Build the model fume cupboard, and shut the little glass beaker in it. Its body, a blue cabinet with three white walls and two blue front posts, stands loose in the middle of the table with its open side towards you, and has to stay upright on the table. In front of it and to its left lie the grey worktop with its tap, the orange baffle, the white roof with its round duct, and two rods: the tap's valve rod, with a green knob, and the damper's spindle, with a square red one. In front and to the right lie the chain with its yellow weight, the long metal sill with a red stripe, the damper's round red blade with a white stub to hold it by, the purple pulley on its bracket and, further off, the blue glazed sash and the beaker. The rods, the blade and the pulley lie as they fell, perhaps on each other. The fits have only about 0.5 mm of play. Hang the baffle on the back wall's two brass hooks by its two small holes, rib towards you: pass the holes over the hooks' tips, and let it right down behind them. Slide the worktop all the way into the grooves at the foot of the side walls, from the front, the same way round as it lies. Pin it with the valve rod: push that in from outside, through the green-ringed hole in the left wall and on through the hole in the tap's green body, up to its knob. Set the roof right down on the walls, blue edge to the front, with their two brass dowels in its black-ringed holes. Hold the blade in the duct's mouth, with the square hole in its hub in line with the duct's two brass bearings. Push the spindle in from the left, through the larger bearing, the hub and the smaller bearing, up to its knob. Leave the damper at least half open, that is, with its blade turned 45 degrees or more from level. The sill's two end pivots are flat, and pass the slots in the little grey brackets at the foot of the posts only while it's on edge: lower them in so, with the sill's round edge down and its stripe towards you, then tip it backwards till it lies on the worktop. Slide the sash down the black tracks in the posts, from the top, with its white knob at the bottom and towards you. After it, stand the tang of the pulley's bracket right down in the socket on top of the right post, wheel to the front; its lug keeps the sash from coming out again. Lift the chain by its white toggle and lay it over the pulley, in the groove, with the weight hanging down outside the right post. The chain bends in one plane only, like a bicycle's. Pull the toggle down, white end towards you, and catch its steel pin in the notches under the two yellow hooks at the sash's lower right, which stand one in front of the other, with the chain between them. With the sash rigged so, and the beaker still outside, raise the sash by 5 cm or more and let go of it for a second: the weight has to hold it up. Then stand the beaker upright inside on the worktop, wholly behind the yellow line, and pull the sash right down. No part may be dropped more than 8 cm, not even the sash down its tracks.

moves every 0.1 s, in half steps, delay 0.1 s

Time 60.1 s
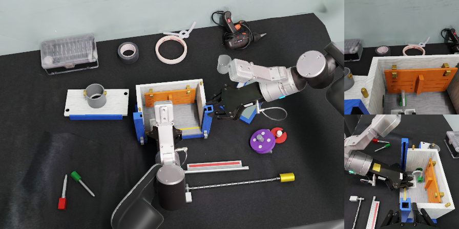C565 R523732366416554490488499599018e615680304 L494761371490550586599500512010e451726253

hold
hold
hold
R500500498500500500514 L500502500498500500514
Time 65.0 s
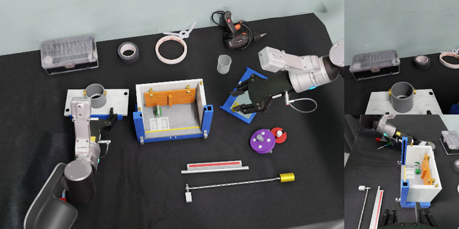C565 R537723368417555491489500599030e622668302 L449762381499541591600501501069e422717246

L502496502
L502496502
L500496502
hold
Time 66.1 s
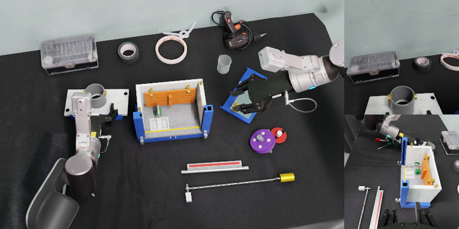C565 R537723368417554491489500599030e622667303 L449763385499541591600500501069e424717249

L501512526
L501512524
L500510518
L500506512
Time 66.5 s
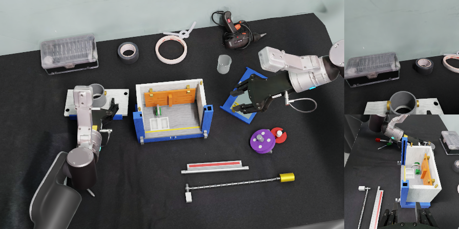C565 R537723368417554491489500599030e622667303 L449765390499541591600500501069e426717253

L501506510
L500508512
L500508514
L500508512
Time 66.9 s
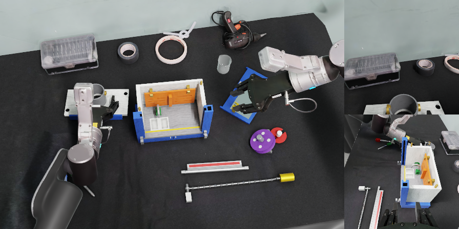C565 R537723368417554491489500599030e622667303 L449766392499541591600500501069e428716256

L501504508500500500477
L502504502500500500477
L502502500500500500483
L500502498500500500492
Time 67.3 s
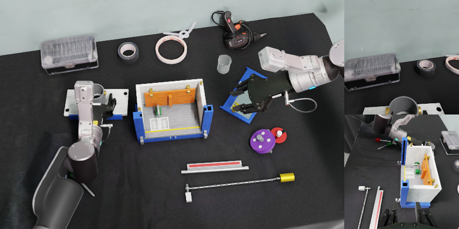C565 R537723368417554491489500599030e622667303 L449767394499540591600500501054e429716257

L500502498500500500493
L500504498500500500493
L500502498
L500502500
L500502500
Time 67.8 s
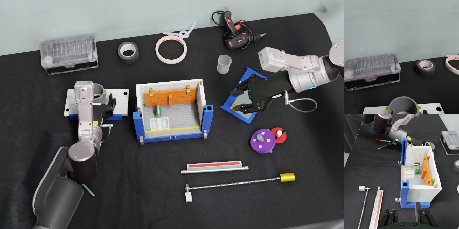C565 R537723368417554491489500599030e622667303 L449767394499540592600500501054e428716257

L500502500
L500480500
L500456498
L500418502504496499490
L499398504506496499490
L510382503508496497490
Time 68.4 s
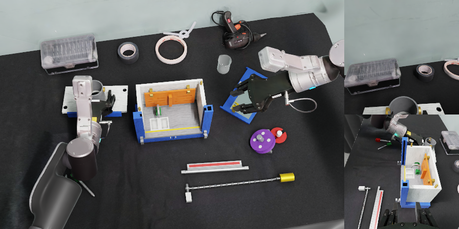C565 R537723368417554491489500599030e622667303 L449758393498541591600500502054e427715256

L512374504508494499490
L532374500510496499490
L547380496512498498490
L573400486510498497490
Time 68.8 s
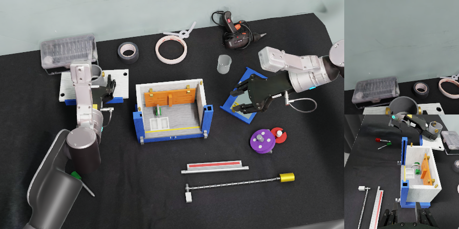C565 R537723368417554491489500599030e622667303 L453736392495537593600500506054e426715257

L585414481510498497490
L591440482508500497490
L579464484
L575474484504500501490
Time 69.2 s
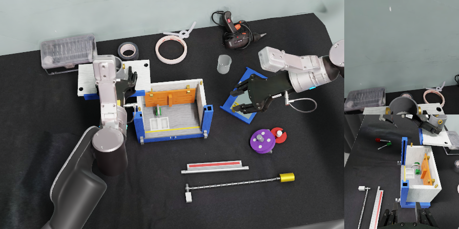C565 R537723368417554491489500599030e622667303 L468722388494532594600498507054e433717260

L548480490
L552486489
L556486485504496503490e548514504
L579484482e557516508
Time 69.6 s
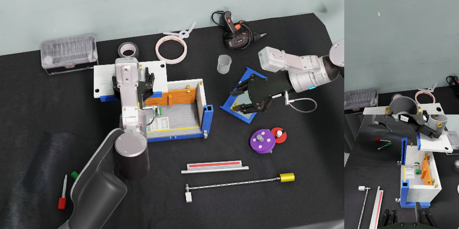C565 R537723368417554491489500599030e622667303 L479719386492530595600500509054e439719262

L552492487
L542494489502500500490
L542492489
L554494487502498498490
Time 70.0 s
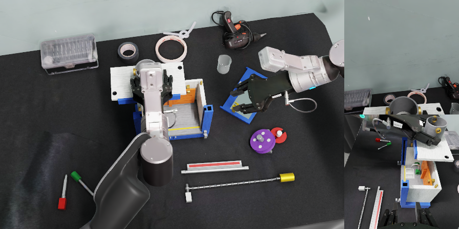C565 R537723368417554491489500599030e622667303 L489717383491529595600500509054e448721263

L540494491
L533496492
L519496496
L513502496e499496508
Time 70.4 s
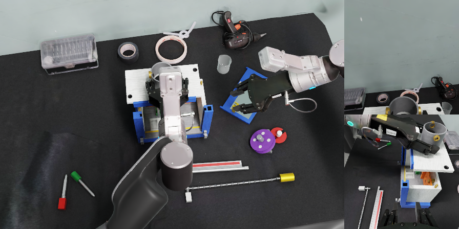C565 R537723368417554491489500599030e622667303 L497717381491528595600499510054e453721264

L510506497502498502490e495496505
L510506497
L510504497
L510504497
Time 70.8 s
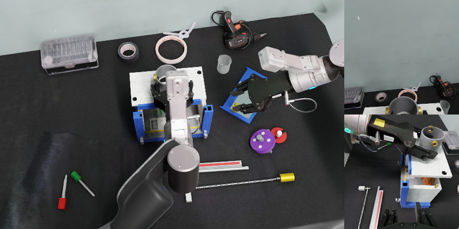C565 R537723368417554491489500599030e622667303 L499719381490528596599500510054e453721265

L510508497
L506506499
hold
hold
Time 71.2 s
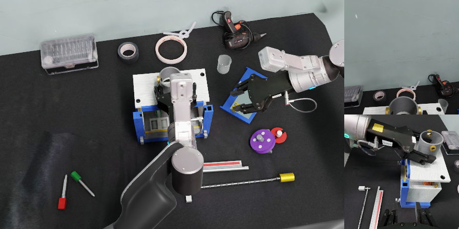C565 R537723368417554491489500599030e622667303 L501720380490528596599500510054e454721264

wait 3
L500510500
L500522498
L502522498
L500520498
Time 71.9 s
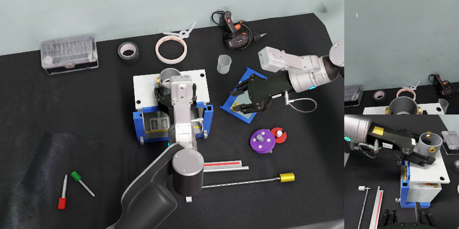C565 R537723368417554491489500599030e622667303 L501722380490527596599500511054e454722264

L500518500
L500518500
L500512500
L500508500
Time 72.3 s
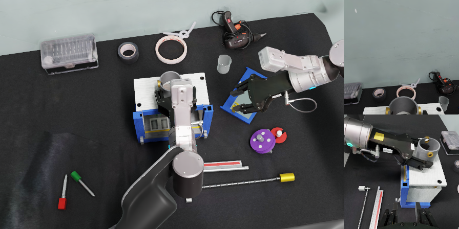C565 R537723368417554491489500599030e622667303 L501725380489527596599500511054e454722263

L500508500
L498508500
L500508500e489496507
L500508500e489494507
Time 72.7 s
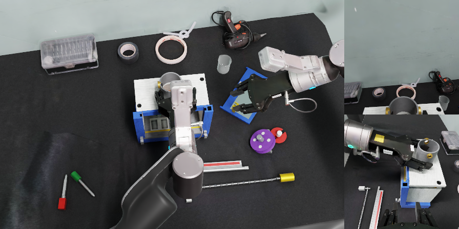C565 R537723368417554491489500599030e622667303 L501726380490527596599500511054e454722263

L498504502
L498506502
L498506502
L500508500
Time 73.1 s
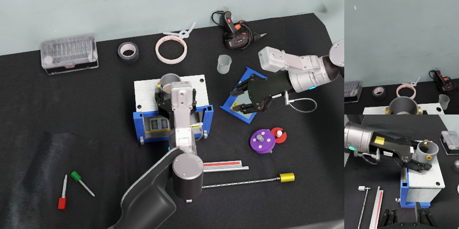C565 R537723368417554491489500599030e622667303 L501727380490527596599500511054e452722263

L500506500
L500504500
hold
hold
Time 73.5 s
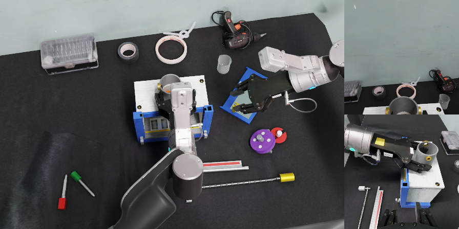C565 R537723368417554491489500599030e622667303 L501728380490527596599500511054e452722263

R520516501499498492494 L500506500
R542532502500498486494 L500510500
R556542502502498482495 L500512500
R563544500503500480500 L500510500
R564544501503500480500 L500508500
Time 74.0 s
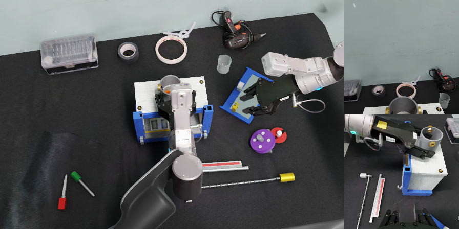C565 R543728368421561490487500599025e622667303 L501729380490527596599500511054e452722263

R564544501502500482500 L500504500500500500514
R565544499502500484500 L500502500500500500513
R565544499502500484500 L500502500500500500510
R541528497499502490500
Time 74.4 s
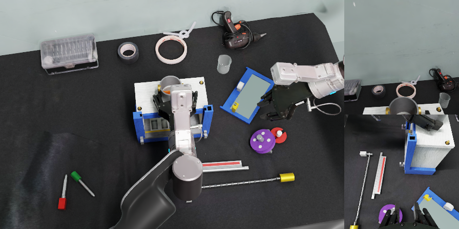C565 R557738368431572491486499599024e624666301 L501730380490527596599500511064e452722263

R541530497499502490500e502490498 L502498484
R553540497502500488500e504490499 L503492466
R567546499502502486500 L506488456
R542528500501502490500 L503492474
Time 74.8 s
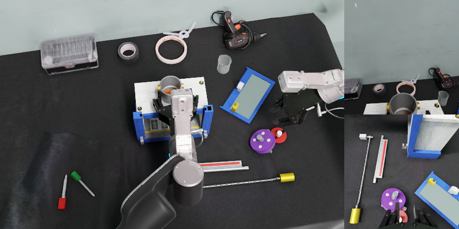C565 R566745367437577492487499599024e625665301 L502729376490527596599500511065e451723261

R541530497499502492500 L501494466498500500460
R551540497501502490500 L493492449498500500460
R563552494500502486500 L496492437498500498469
R541532495499502492500 L497496461498500498488
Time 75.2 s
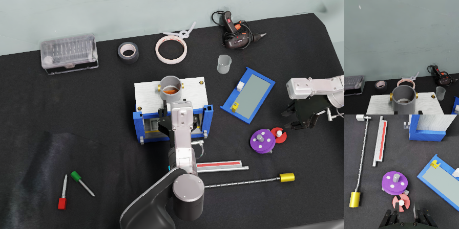C565 R574750368441580493487499599024e626666300 L502728369490528596599500511036e450724257

R515528496501502494500 L480508465e490516452
R501534496501502494500 L457518456e475516434
R501544492499502492500e491502509 L449530445496502499500
R501530494e491498509 L468516467
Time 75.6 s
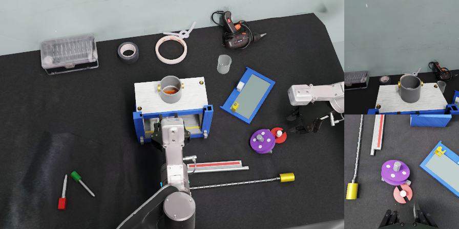C565 R579758367446584495489499599024e626667300 L497729359491528595600499510025e446727247

R501510496 L464514471
L457518462e466498441
L444526452498500502500e455494427
L464520467
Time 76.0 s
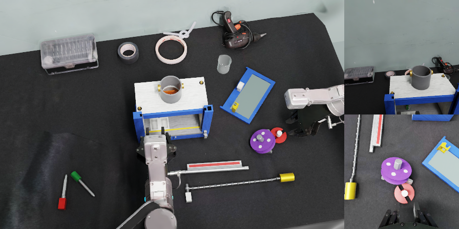C565 R579761367447585495489499599024e625667301 L490732354492528595600500509025e439727239

L462518471498502500500
L454520464
L441528456496500501500
L466518471
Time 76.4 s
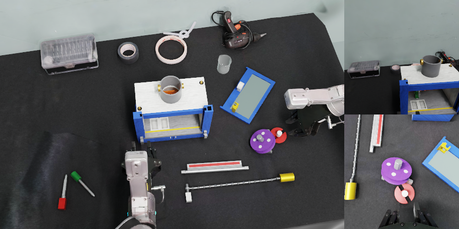C565 R579761367447585495489499599024e625667301 L480737345493530595600500508025e429723228

L463516473498502502500
L454520464498502500500
Re495490505 L441528456496502501500
Re493490507 L466518471
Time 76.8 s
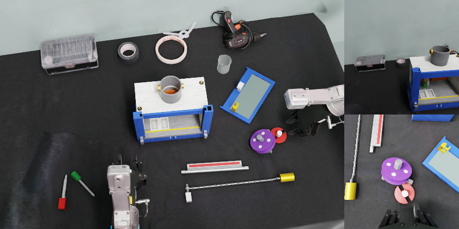C565 R579761367447585495490499599024e625667301 L472741338494532594600500506025e420717220

R504500499 L461518473496500501500
L454522466494502501500
L441528458494502503500
L463516473
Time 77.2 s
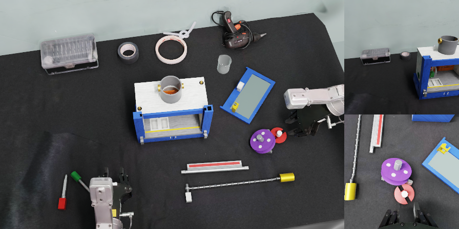C565 R579761367447585495489499599024e624666301 L464746332495535593600500505025e412709214

L464518471494502501500
L456522466492502499500
L441528460492502503500e459428476
L463518473
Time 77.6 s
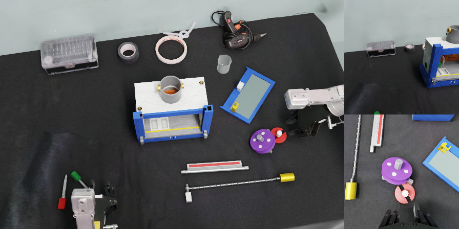C565 R579761367447585495489499599024e624665301 L456750325497539592600501503025e404698210

L463520473494502501500
L456526466490504499500
Re493492507 L441530460488504502500
Re493492507 L461518475494502503500
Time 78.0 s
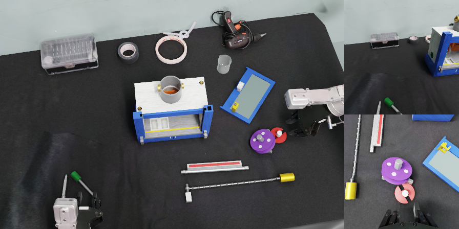C565 R579761367447585495490499599024e624665301 L447755319499544590600500501025e398686209

L465518475492502501500
L463522473490502499500
L457522474490504503500
L467518477490502503500
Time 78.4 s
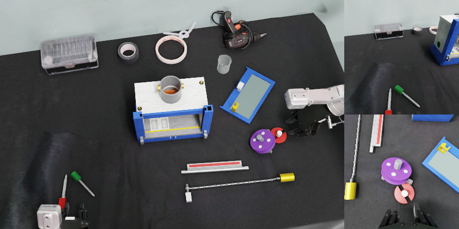C565 R579760367447585495489499599024e624664302 L440759314500550587600500500025e394674211

L474512482492502501500
L481512491
L482514498496502501500
L486514500
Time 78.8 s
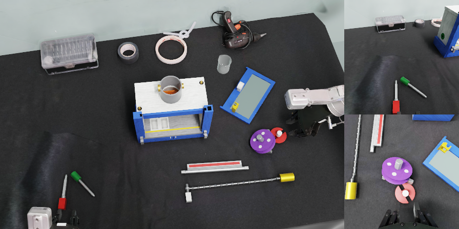C565 R579761366447585495489499599024e624664302 L435762310501554584600500498025e392667215

L488508502496500501500
L488508502
L487506504498502500500
L488508502
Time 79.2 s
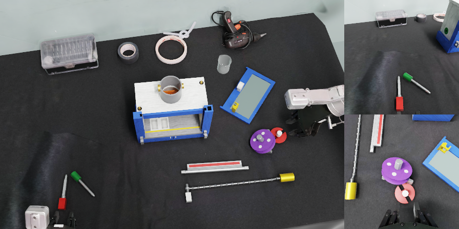C565 R579761367447585495489499599024e624664302 L433765310502557582600500498025e392666215

Re493494505 L491502505
Re493494505 L497498504
L499496504
L499498504
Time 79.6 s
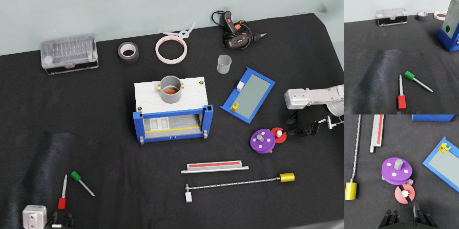C565 R579760367447585495489499599024e623663302 L432766310502558582600500497025e391666215

L499498504
L499496504
hold
hold
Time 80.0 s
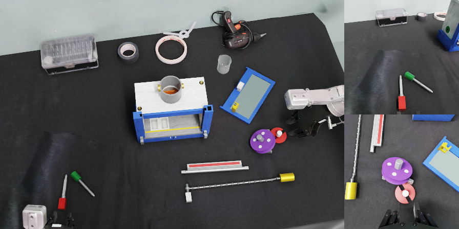C565 R579761366447585495489499599024e623663302 L432765310502557582600500497025e391666215

hold
hold
R496506501500506500500 L500510514
R492514501500514500500 L500518528
R495512495498510500500 L499514524
